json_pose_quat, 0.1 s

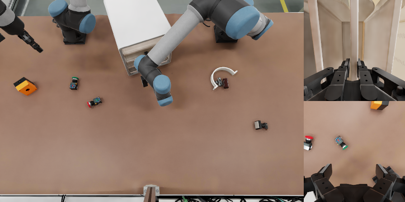R 329 -526 318, -2 2 -100, -67 -75 0, 85. L 284 -10 161, -94 -34 2, 3 -3 100, 14. Camera 834 32 938, -34 -2 -94, 0 100 -2
{"right": {"position": [0.329, -0.526, 0.318], "rotation": [0.007, -0.934, 0.357, 0.013], "gripper": 0.085}, "left": {"position": [0.284, -0.010, 0.161], "rotation": [0.577, 0.579, -0.392, -0.422], "gripper": 0.014}}

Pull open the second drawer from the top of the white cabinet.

{"left": {"position": [0.300, -0.004, 0.162], "rotation": [0.576, 0.580, -0.393, -0.421], "gripper": 0.000}}
